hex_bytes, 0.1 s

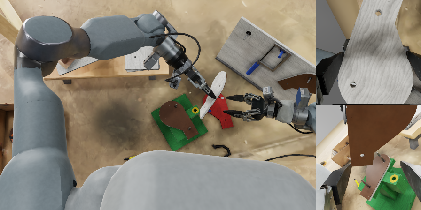R 237 942 191, -96 24 17, 27 55 79, 69. L 181 917 224, 71 40 -58, -4 85 53, 84. Camera 1190, 0 98 20, 100 0 0

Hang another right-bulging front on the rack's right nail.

8008008008008008004E27B380C80881F8228878F7
